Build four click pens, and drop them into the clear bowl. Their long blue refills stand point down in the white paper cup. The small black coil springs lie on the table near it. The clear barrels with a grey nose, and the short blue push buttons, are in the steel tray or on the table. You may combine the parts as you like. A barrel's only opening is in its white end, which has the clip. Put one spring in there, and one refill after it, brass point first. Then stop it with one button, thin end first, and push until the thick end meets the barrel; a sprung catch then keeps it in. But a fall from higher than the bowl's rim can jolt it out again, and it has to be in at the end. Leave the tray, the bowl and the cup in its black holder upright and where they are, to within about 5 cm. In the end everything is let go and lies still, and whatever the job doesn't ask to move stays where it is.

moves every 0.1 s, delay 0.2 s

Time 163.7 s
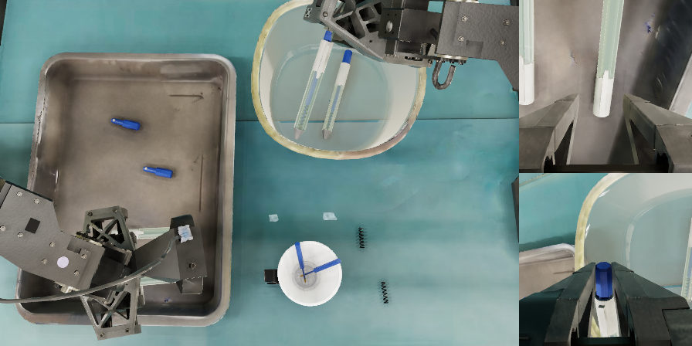C575 R524651344466581547586547481010 L457691268500600502499502400031

R507518522488509496490 L503500497499538500500
R503524516490505494490 L503501497499538500500
R501532512490501491490 L503501497499551500500
R500541510490499489490 L503500497499561500500
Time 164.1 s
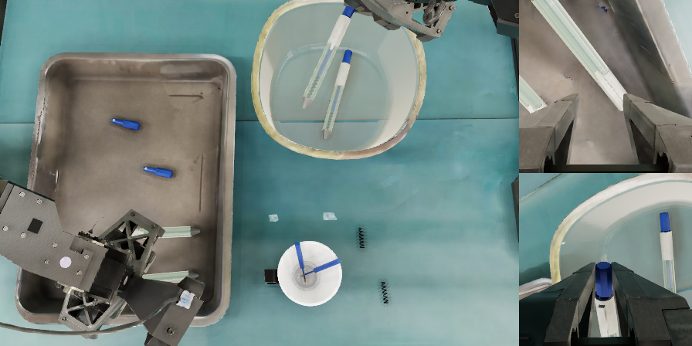C575 R530657352477590538586537465010 L457691268499600502440501420031

R500543509490498489490 L503500497498562500500
R498544506490496490490 L502500496498562500500
R497541504491496491490 L502500495498558499500
R497530505494498494490 L501500496499538499500
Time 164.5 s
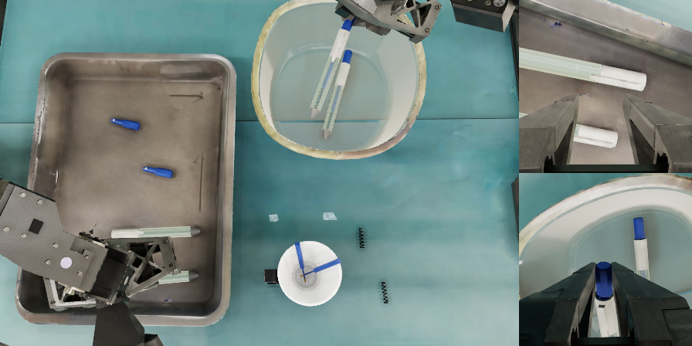C575 R531671353490596527592519466010 L457691268499600501401499490031

R497525504495499495490 L501500496499532500500
R497524504495499496490 L500500496499532500500
R497523505495499496490 L499500496499530500500
R497520505495499496490 L499500496499525500500
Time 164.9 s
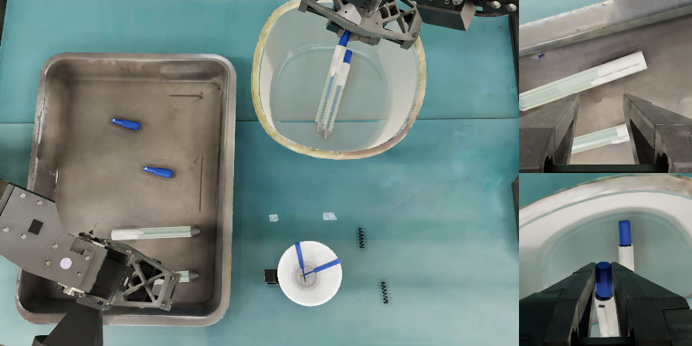C575 R531680353497598520595509470010 L458691268500600501408499539031

R498516505496500498490 L499500496499518500500
R498514504497501499490 L499500497499519500500
R497513504497501499490 L499500496499521500500
R496512504497501499490 L499500497499523500500
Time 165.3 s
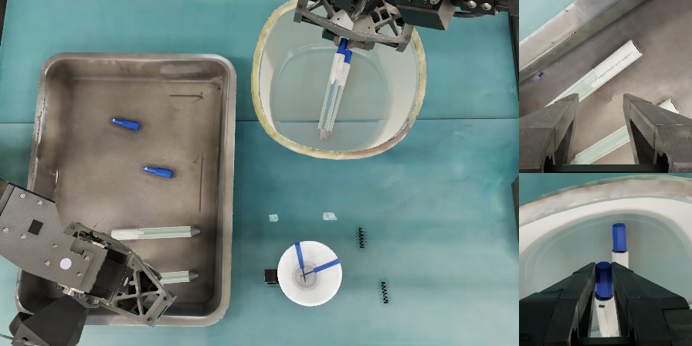C575 R531685353501599516596503472010 L458691268499600501425499566031

R497512505497501499490 L498500497499523500500
R498513505497501499490 L499500497498523500500
R498511505 L498500497499518500500
R498508504 L498500497499533500500
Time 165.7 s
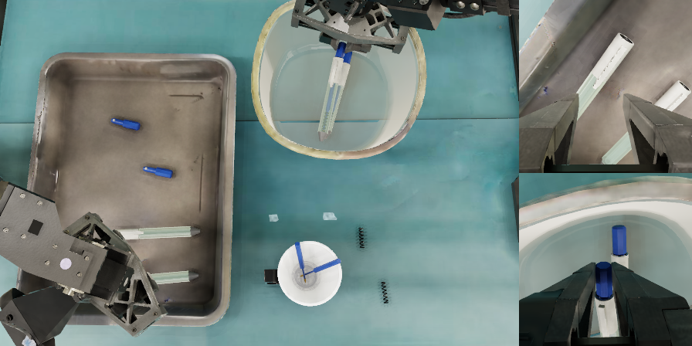C575 R531688353504599514596500474010 L458691267499600501447499585031

R497505504 L498500497499550500500
R497504504 L497500498499537500500
R497504504 L497500498499515500500
R497504504 L498499498
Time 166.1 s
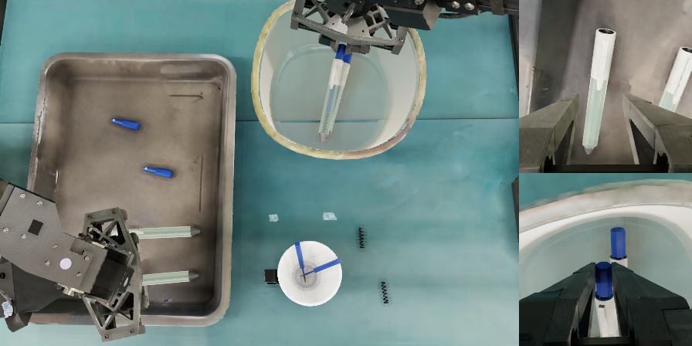C575 R531688353504599514596500474010 L458691267500600501489499599031

R499504504 L498500498
R499502503 L498500498
L498500498
L498499498
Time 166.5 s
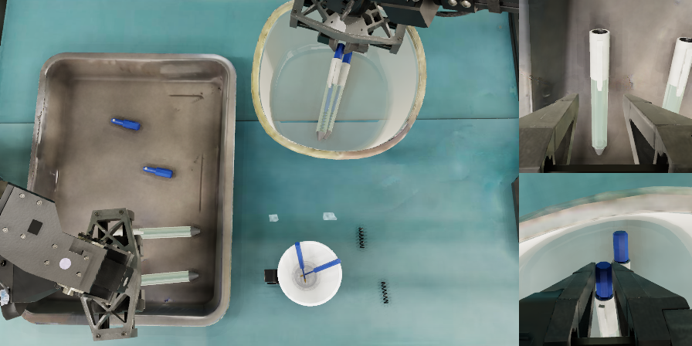C575 R531690354503599513596500472010 L458691267500600501491499600031

L498500499
L498501499
hold
hold
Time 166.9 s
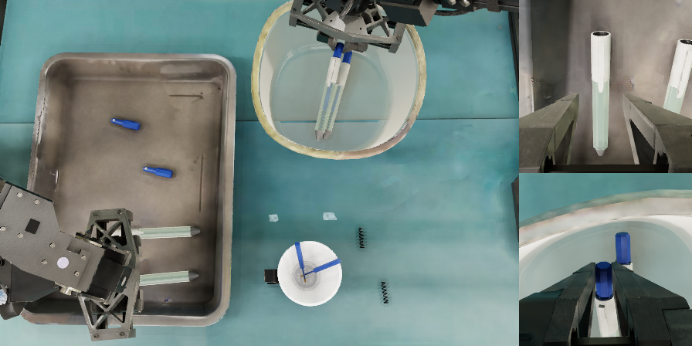C575 R530690354503599513596500472010 L457691267500600501492499600031

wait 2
R501500499500499499515 L496504501
R501500499500499499515 L493508501
R501493499500500499512 L490513501
R500485500 L490516500
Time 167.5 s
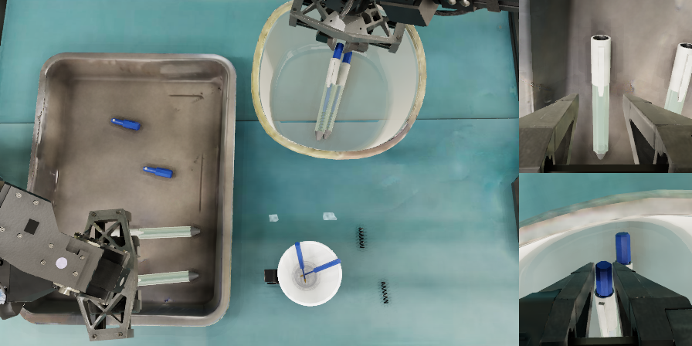C575 R531689354504599513596500472023 L456693267500600501492499600031

R500471500 L493514500
R499459500 L496512500
R498455500 L497512501
R499461487500499502500 L497511501
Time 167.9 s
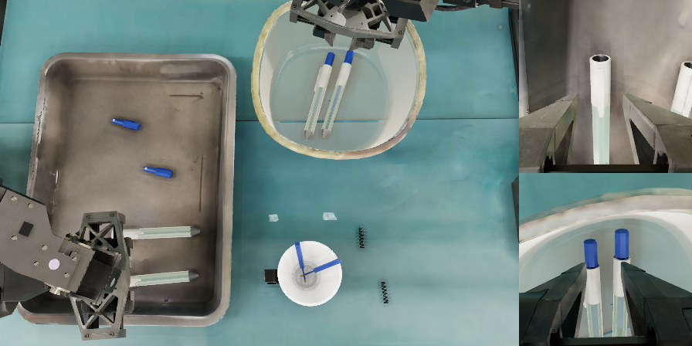C575 R531683354505599512596498472024 L454696267501600500493500600031

R501467474 L497512501
R500472468 L498511501
R502481459499497501500 L498508501
R505490455498497500500 L498506501
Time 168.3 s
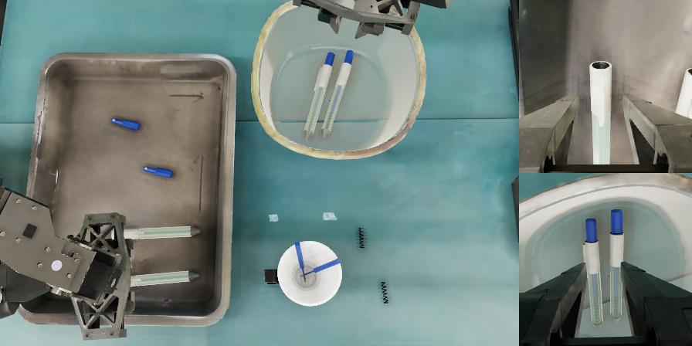C575 R531671348503599512596500472024 L454698267501600500493500600031

R507493453497497500500 L498505501
R505496467 L498505501
R506497467 L497505501
R507497463499498499500 L498503501
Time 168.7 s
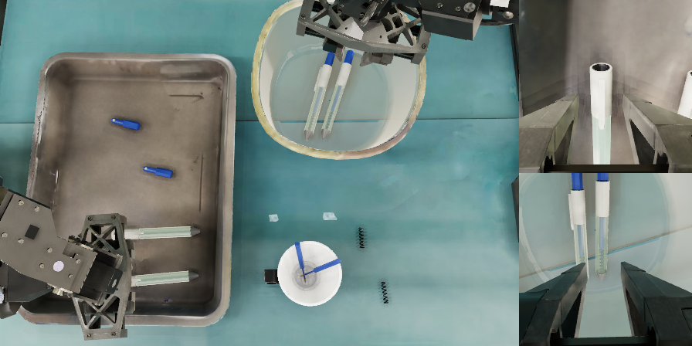C575 R532668336502599510597501475024 L454699267501600500492500600031

R507496455498496499500 L499502500
R506498467498496499500
R506498468498497499500 L500501500500500501470
R508498464498497499500 L500500501500500500470
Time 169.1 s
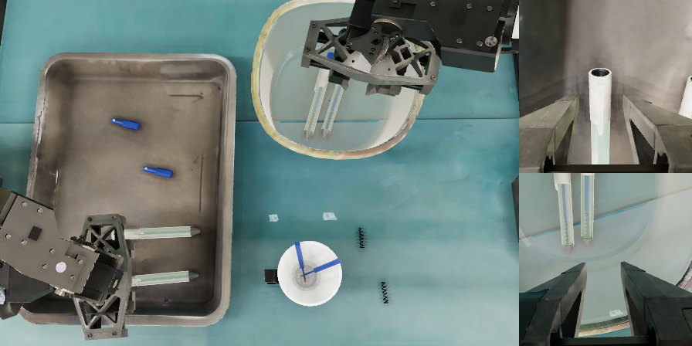C575 R532667325502600509597500478024 L453700267500600500492500600024

R508497454498495499500 L501500501500500500483
R506499466499496499500 L501499500500500500488
R507499468498496499500 L501499501500500500488
R509499465498496499500 L501500501500500500488
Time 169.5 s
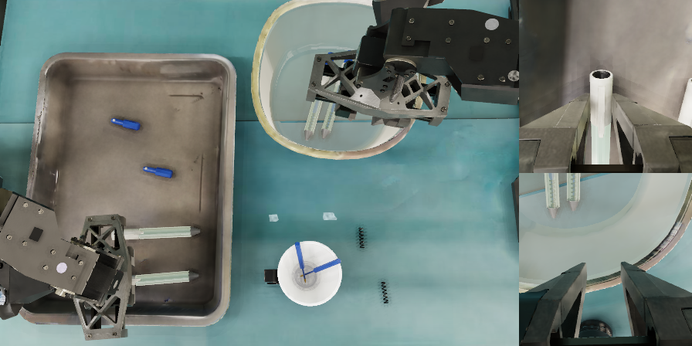C575 R533665314501600507598501481024 L453700267500600500492500600014

R509498456498495499500
R508500468499496498500
R508504468498496498500 L500495500
R509508465498497498500 L500490500
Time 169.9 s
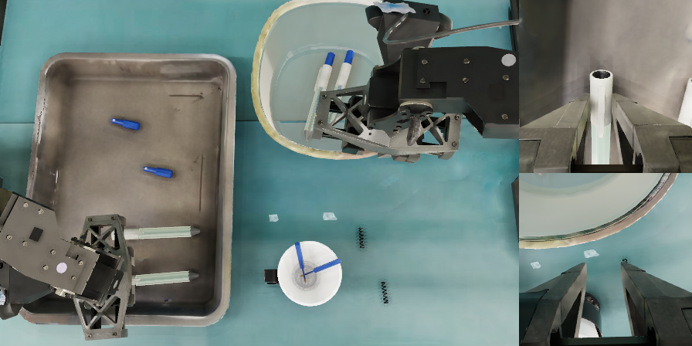C575 R534664302500600505599501486024 L453700267499600501492499600014

R510509458498496499500 L501486499
R509521463498498499500 L504475498
R508532472497502499500 L506465498
R507539479497504499500 L506461498
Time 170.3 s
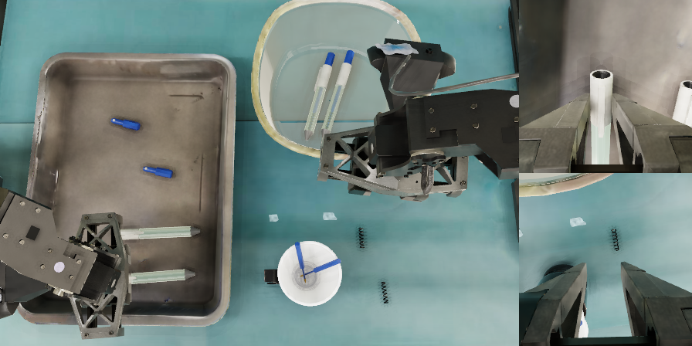C575 R536666291500600503599501488024 L452697267497600501492498600014

R507540487498505498500 L505469498
R507537492499505498500 L505478498
R508533495499505497500 L505484498
R507528497499503497500 L505487497
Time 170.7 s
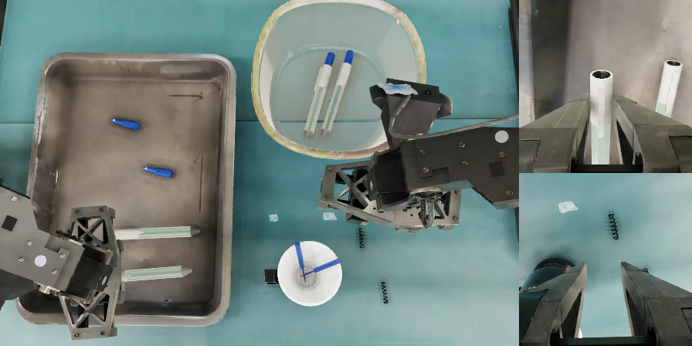C575 R536678287498600501598502481024 L452687267497600502492498600014

R507524497499503497500 L505488497
R507519497500503498500 L505489498
R508517498500502498500 L505491498
R509516498500502497500 L505493497
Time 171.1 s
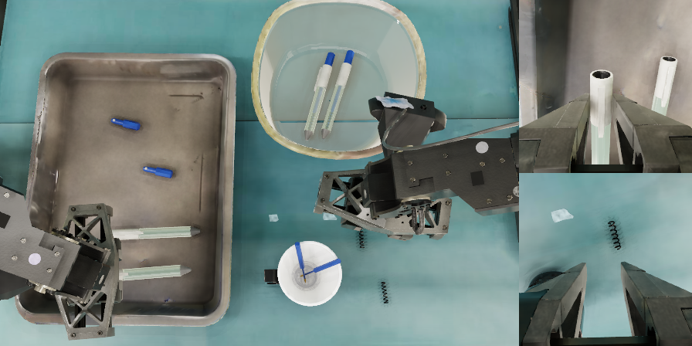C575 R536684286498600500597502477024 L452686268497600502492498600014

R508516499500502497500 L505493497
R508516499500502497500 L505493498
R508515498499501497500 L506493498498500497490
R508512498499501497500 L504495498
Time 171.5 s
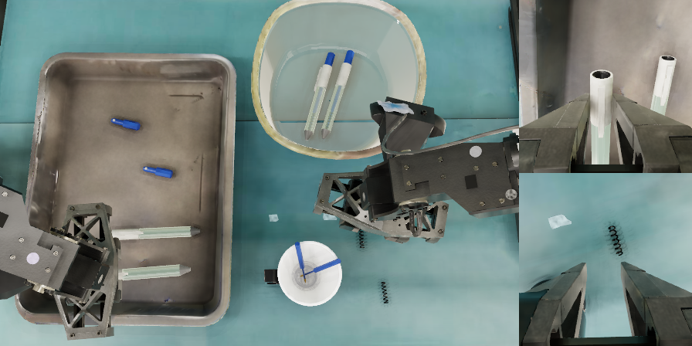C575 R535687286497600500597503475024 L452685267498600501492499600014

R509510499500501497500 L502498499
R509508499500501497500 L502499499
R509507500500500497500
R509507500500500497500
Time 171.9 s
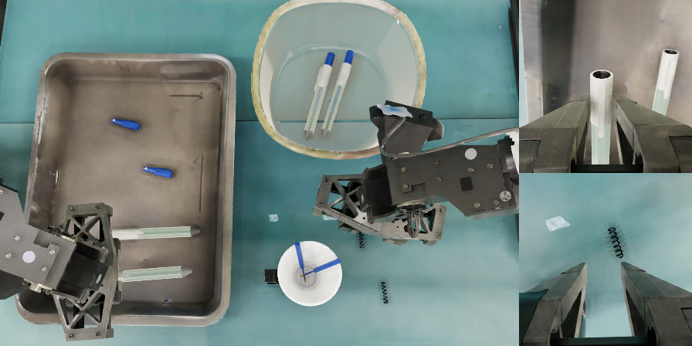C575 R536688286497600499597502474024 L453684267499600500492500600014

R508507500500500497500
R506506500
R504503500
R502501500
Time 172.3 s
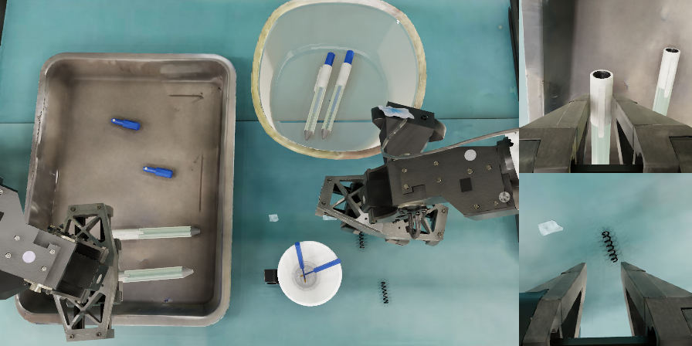C575 R537690286499600499597500474024 L453684267500600500492500600014

R501501500
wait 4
R500505501
R499511502500499500500
R500519502500498500500
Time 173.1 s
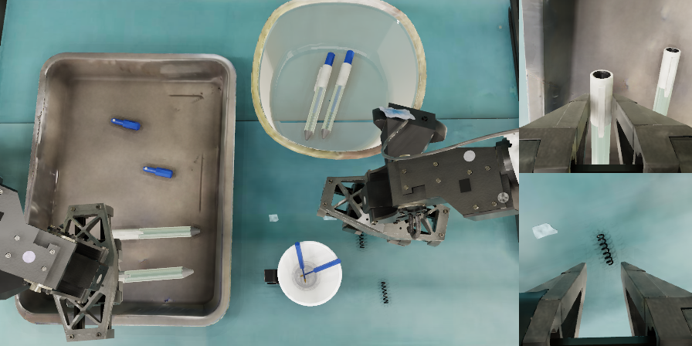C575 R538691286500600499597500474024 L453684267500600500492500600014

R500523504501497500500
R500520503
R500516502
R500510501
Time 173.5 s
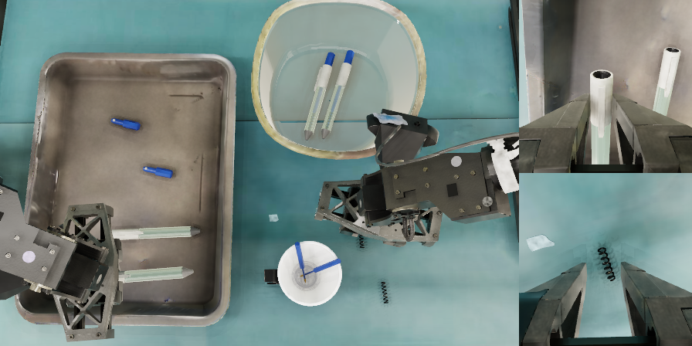C575 R537698286500600500597500477024 L453684267500600500492500600014

R500507501
R501506501
R501505501
R501503501
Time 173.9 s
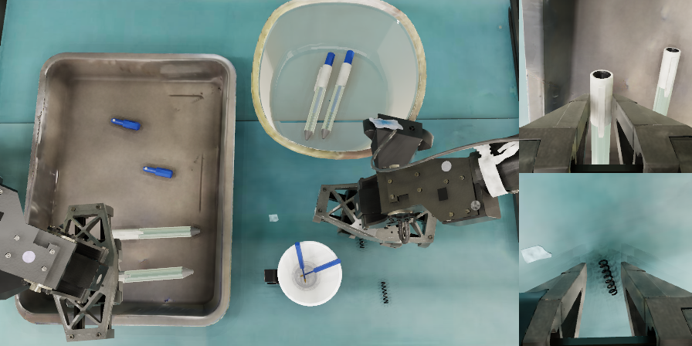C575 R537700286500600500597500477024 L453684267500600500492500600014

hold
R501502501500500500475
R501502501500500499475
R502502501500500499488
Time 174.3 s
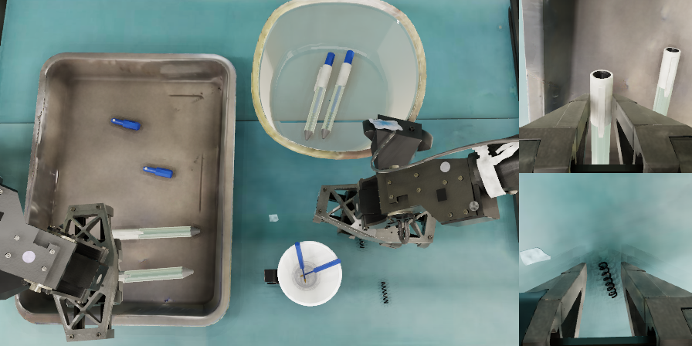C575 R537701286499600500597501477012 L453684267500600500492500600014

R502502501500500499493
R502502501500500499493
R503502501500500499493
R503497501
R502491501
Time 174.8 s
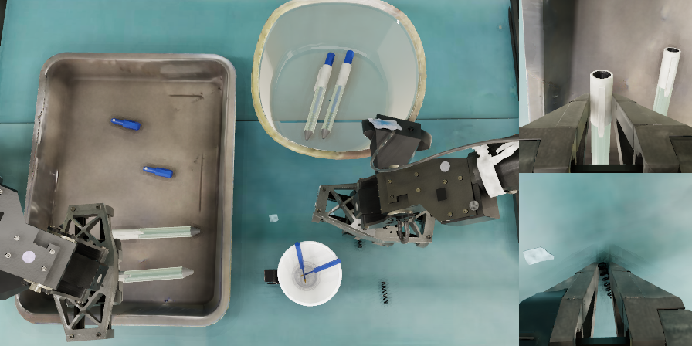C575 R537701286499600500597501477006 L453684267500600500492500600014

R502480500
R499468500
R495468500
R493472500
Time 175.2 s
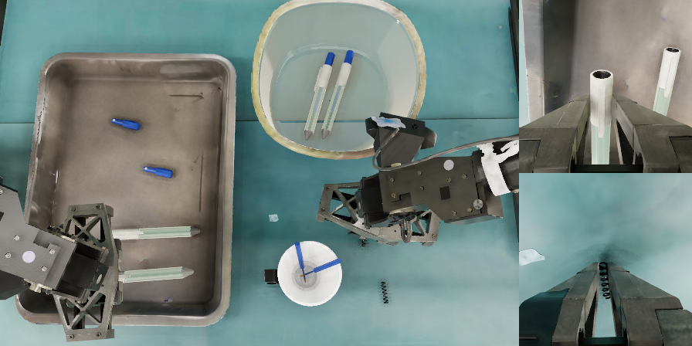C575 R539697287502600500597498477006 L453684267500600500492500600014

R492482499
R492488499
R492491499
R492492499
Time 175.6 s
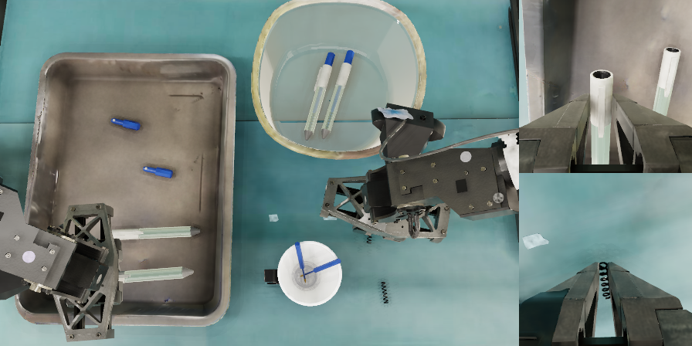C575 R539692287502600500597498477006 L453684267500600500492500600014

R492492500
R494494500
R497496500
R498498500
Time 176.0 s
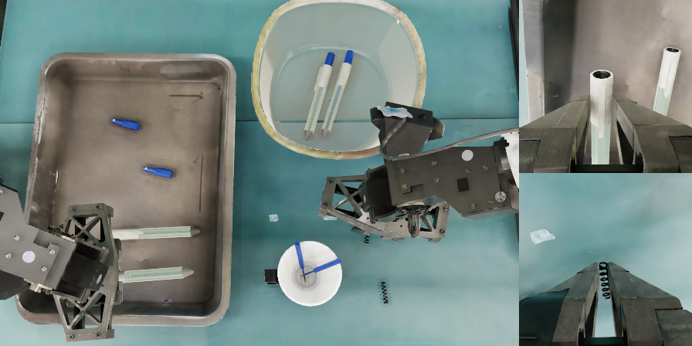C575 R538691287500600500597500477006 L453684267500600500492500600014

hold
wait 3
L500500500500476500490
L500500500500453500490
L500500500500440500490
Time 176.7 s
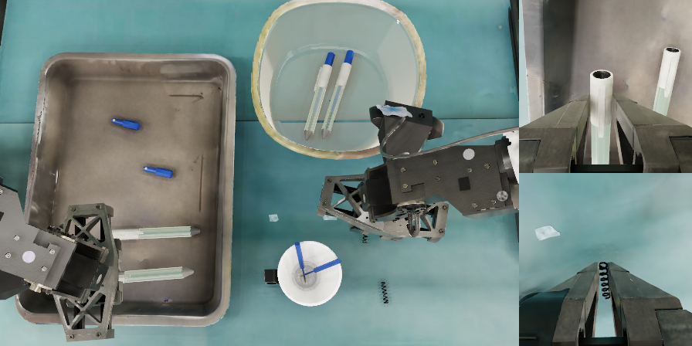C575 R538690286500600500597500477006 L453684267500600500473500596014

L500500500500438500490
L501500500500437500490
L501500499500437500490
L501501499500437500490
